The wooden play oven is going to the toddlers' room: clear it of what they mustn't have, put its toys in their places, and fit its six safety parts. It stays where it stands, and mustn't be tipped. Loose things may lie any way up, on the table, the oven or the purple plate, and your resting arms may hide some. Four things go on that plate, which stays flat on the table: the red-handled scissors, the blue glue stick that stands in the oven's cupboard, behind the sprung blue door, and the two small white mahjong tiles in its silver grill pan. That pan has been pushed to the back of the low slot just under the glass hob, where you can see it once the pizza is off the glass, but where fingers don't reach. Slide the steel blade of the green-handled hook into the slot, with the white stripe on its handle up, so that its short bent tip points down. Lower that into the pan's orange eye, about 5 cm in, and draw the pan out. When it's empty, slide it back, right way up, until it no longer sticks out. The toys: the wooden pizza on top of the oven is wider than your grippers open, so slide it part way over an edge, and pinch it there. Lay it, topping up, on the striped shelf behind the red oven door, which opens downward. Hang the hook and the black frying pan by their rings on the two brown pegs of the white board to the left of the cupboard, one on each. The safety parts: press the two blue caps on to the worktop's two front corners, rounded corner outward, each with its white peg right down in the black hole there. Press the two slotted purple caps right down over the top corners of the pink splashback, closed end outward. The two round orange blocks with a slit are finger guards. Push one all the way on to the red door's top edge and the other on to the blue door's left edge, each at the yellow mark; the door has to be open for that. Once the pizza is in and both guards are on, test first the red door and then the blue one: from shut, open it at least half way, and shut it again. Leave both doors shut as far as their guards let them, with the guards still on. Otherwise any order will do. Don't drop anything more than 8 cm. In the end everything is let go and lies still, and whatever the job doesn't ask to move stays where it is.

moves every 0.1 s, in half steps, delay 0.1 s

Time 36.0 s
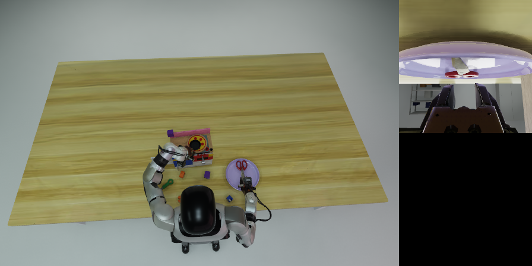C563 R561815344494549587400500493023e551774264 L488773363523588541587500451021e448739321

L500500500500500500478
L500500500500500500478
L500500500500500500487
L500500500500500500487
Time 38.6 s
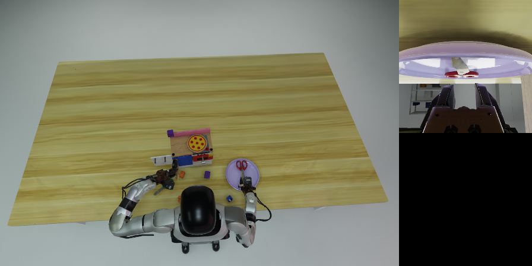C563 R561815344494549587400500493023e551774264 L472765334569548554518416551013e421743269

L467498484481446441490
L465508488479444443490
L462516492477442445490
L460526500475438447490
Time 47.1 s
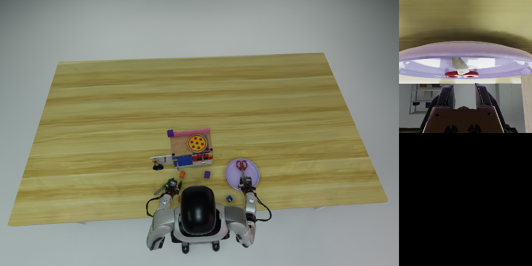C563 R561815344494549587400500493023e551774264 L468817340530549582406501533039e449774261

L512510493
L508504494
L506502494
L506502494
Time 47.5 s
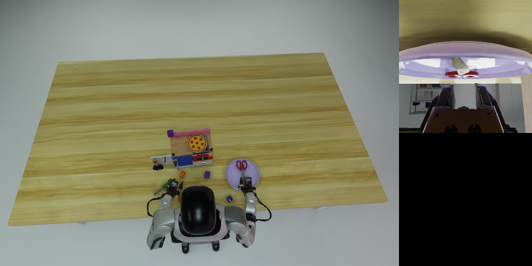C563 R561815344494549587400500493023e551774264 L469818340531549581406501535039e450774262

L506502494
L504504494
L502502496
hold
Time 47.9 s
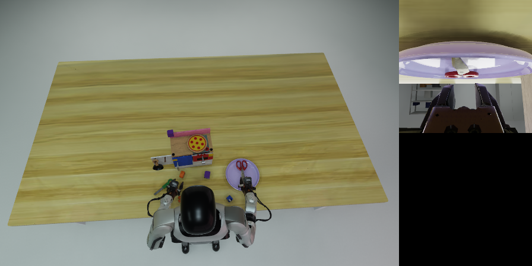C563 R561815344494549587400500493023e551774264 L470818339531549581406501535039e450774262

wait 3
L505508512
L509514522
L512522535
L514526539500498500500
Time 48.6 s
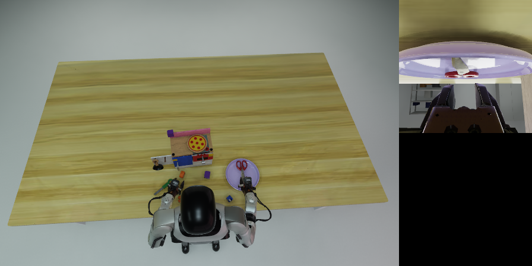C563 R561815344494549587400500493023e551774264 L471820342532549581407502536039e451775265

L510522533
L507518522
L502510510
L502504506
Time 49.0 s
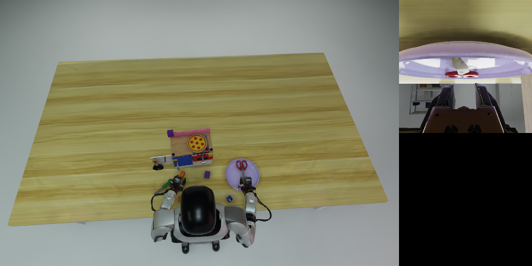C563 R561815344494549587400500493023e551774264 L473824346531550581406502535039e453777270

L500498504500500500488
L500496506502500500488
L500496506502500500492
L500496506
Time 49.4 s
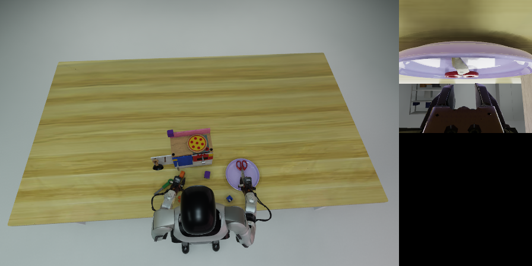C563 R561815344494549587400500493023e551774264 L473824347531550581406502535028e453777270

L500498504
hold
hold
L500500500500498500473
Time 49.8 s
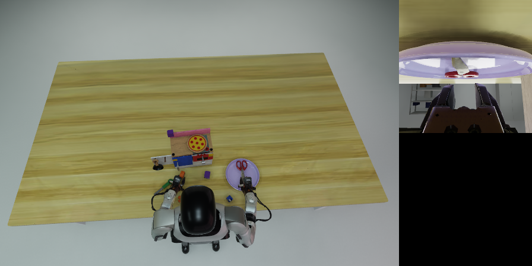C563 R561815344494549587400500493023e551774264 L473823347531549581406502535027e453777271

L500500500500500500473
L500500500500500500481
L500500500500500500481
L500500500500500500481
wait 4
R484494501502496502500 L500484500
R470486505504492504500 L500468498
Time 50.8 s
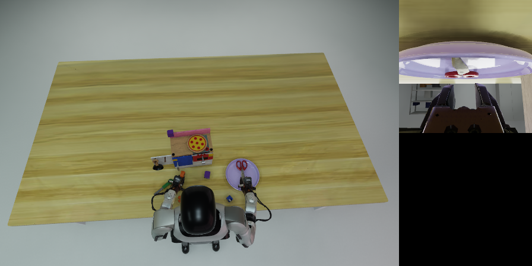C563 R561815344494549587400500493023e551774264 L473823347531549581406501535019e453777269

R431468509507480510500 L517442475498496506490
R401456511511470515500 L532428452494492510490
R371444512515460519513 L489420443502482506490
R355440513517454519513 L432422449512474503490
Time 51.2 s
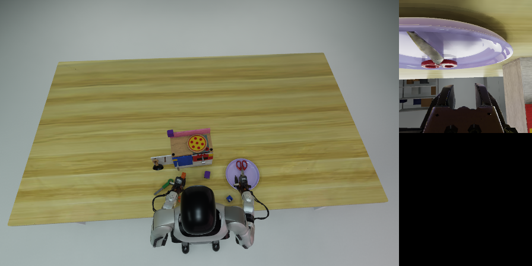C563 R547809346478543588403494478027e550774263 L476813340526552581405499531019e452774261

R341446510517452517510 L389438469520470499490
R335454510517450513500 L385446486522472497490
R334468506518450509500 L398466497518480499490
R332478502518450507500 L410480496512486501490
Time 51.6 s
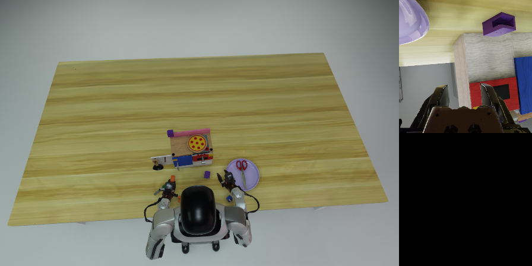C563 R521800348451531581413490451037e547776266 L457804336513543589401497515019e450769252

R330484498518450505500 L432494495506490502490
R332488496516450503500 L448496493504492502490
R346492492516452503500 L472500495
R360494491514456501500 L482502495
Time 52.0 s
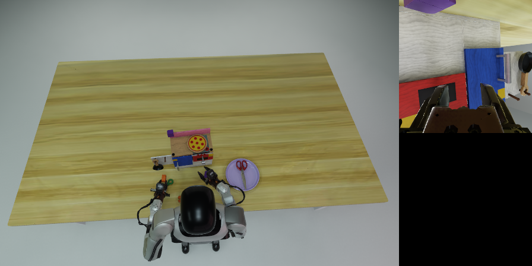C563 R494797349430522568430495429037e542778275 L449803335509540591401495511019e448768251

R384496490512464501500 L490502496
R402496489508470500500 L492500496
R440498491504482500500e485498529 L492500496e502498496
R456496492504486502500 L494500496
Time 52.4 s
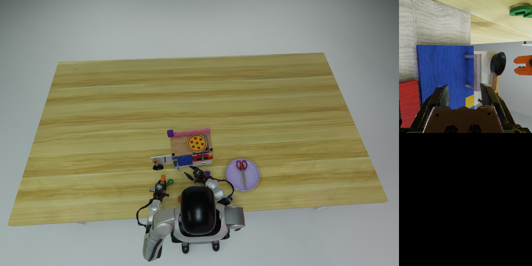C563 R478797348419519555443499418037e537779283 L448804335508541591401496511019e448768251

R462492492504488502500 L496500498
R468490496504492504500
R478490497504494502500
R486492497
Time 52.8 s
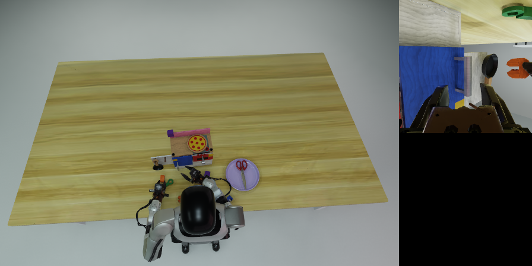C563 R476798348417519553446500416037e536779285 L448803335508540591401496511019e448768250

R486490497
R488490497
R488490499
R490492500
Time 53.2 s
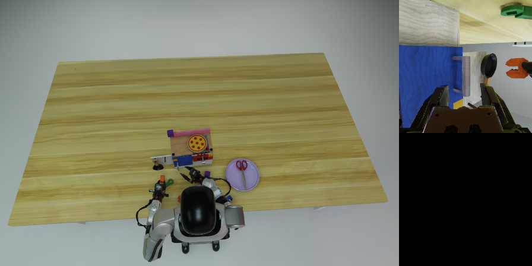C563 R475797348417518552447500415037e536779285 L448804335508541591401496510019e448768250

R494494500
R496498498
hold
hold
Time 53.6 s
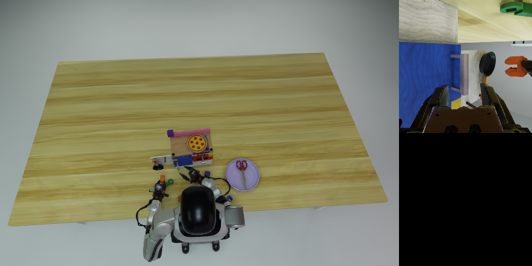C563 R474797347416517552448500415037e536779286 L448804335508541591401495510019e448768250

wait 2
Re504500502 Le498500500
R490500507
R490502506e501498514 Le500500500
R483506511
R492508506e499496514 Le500500500
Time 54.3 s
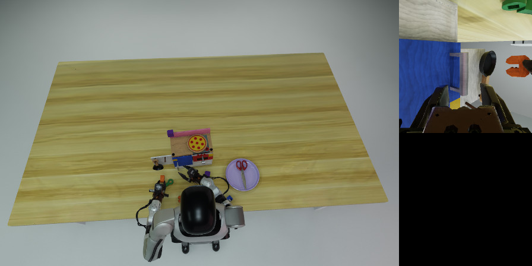C563 R472797349416517552448502415037e535778288 L448804335508541591401495510019e448768250

R494504504e503496512 Le500500500
R488506507
R488504509e497496518 Le500500500
R479508515
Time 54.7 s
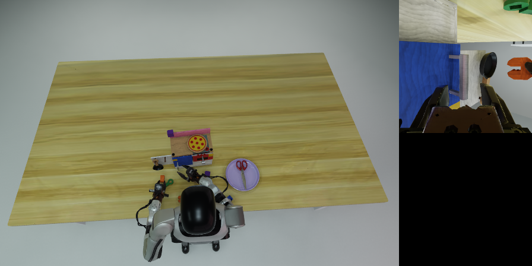C563 R469797350416517551448501415037e535778291 L448804335508541591401495510019e448768250

R490508509e493494518 Le500500500
R488508509
R498506506e501496512 Le500500500
R494504508
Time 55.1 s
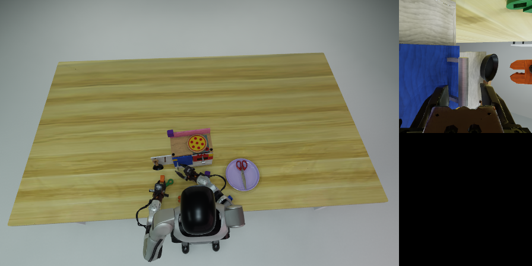C563 R467798351416517551448501415037e533777293 L448804335508541591401495510019e448768250

R498504504
R500502504
R502502504498502502481
R502500504498502502481
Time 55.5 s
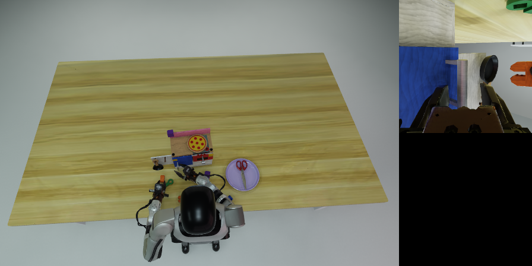C563 R467798351416517551448501415030e533777294 L448804335508541591401495511019e448768250

R502500504498502500489
R502500504
R502500504
hold
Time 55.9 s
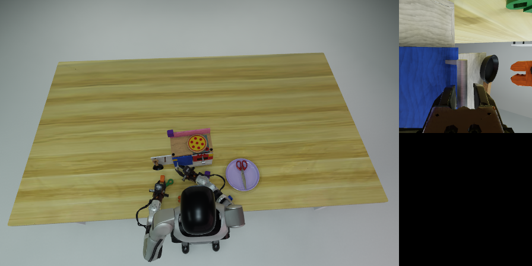C563 R466798352416517552448501415019e533777294 L448804335508541591401495511019e448768250

hold
R502502502500500500487
R502502500500500500487
R500500500500500500493
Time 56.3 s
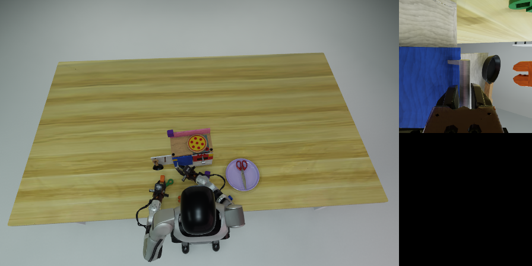C563 R467798352417517552447500415011e533777295 L448804335508541591401495511019e448768250

R500500498500498500495
R500500498500500500495
R500500498500500500495
R507500488 L500496500504504506490
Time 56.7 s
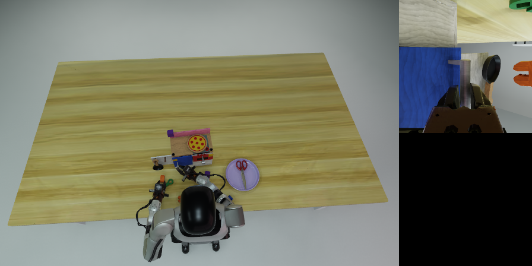C563 R467798352417517552447500415011e534777294 L448804335508541591401495511019e448768250

R511500477 L502492502507508514490
R522500467 L506482506518516533490
R528500463 L509476510526522547490
R523500471 L513470513533528562490
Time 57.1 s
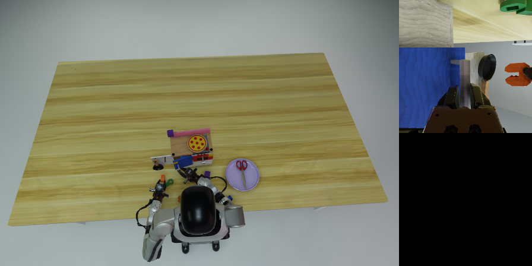C563 R470798347416517552447499415011e536778290 L449801335509534593404479517019e447767251

R519500481 L515466515539532568490
R508500490 L517462515541534570490
R504500494 L519462515541534572490
L519464513541534572490
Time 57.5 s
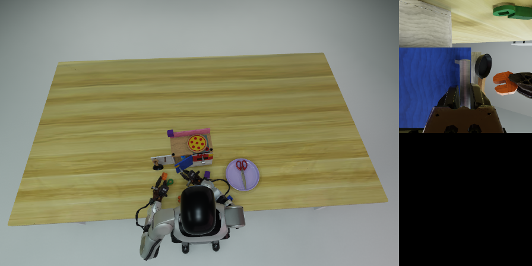C563 R473798345416517552447500415011e539778287 L451795338516518597425438524019e444767253

L517466515541534572490
L515466513539534572490
L513466513539532570490
L511468513537528564490
